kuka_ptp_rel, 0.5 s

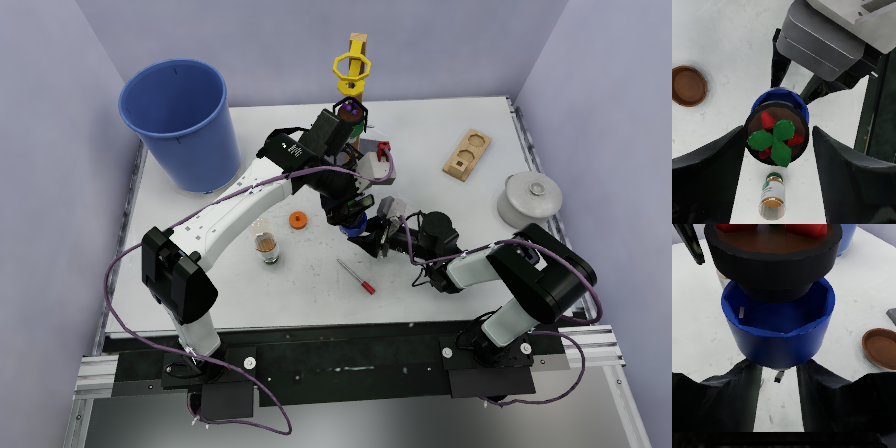R joints 33 91 19 68 -32 -2, 261 -28 125, 41 91 -6, 91 -41 0, 31. L joints -44 101 100 -58 26 35, 266 -18 224, 5 -62 -78, -100 -8 1, 57. Camera -158 35 957, 47 -2 -88, -5 -100 0

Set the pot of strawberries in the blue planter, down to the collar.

R: PTP_REL {A1 -0.08, A2 -0.08, A3 -0.23, A4 -0.26, A5 -0.12, A6 -0.05}
R: GRIP(0.0)
L: PTP_REL {A1 0.15, A2 -0.65, A3 -4.82, A4 4.24, A5 0.27, A6 -0.38}
L: GRIP(16.6)
